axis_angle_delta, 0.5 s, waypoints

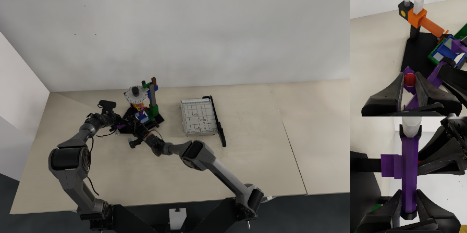R 436 204 64, 75 67 1, -1 0 100, 22. L 440 265 86, 58 -16 -80, -27 -96 0, 18. Camera -130 5 992, 53 -3 -85, -6 -100 0

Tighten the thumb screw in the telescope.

right position: 0.0 0.0 0.0; rotation: 0.67 -0.52 0.53 0.1; gripper: 0.0
left position: 0.0 0.1 -0.3; rotation: 0.01 0.00 -1.00 23.8; gripper: 1.1
